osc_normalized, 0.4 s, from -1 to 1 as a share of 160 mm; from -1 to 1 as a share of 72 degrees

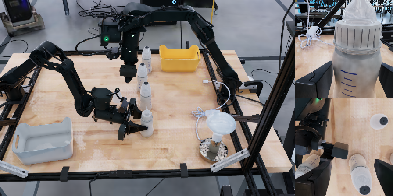R -81 -31 196, -2 11 -99, 100 2 -2, 49. L -192 -96 58, -24 -97 -10, -97 24 1, 46. Camera -873 -73 813, 74 -3 -68, -3 -100 1

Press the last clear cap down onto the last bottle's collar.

[0.305, 0.180, -0.349, -0.043, 0.052, -0.616, -0.26, 0.000, 0.000, 0.000, 0.000, 0.000, 0.000, 0.98]
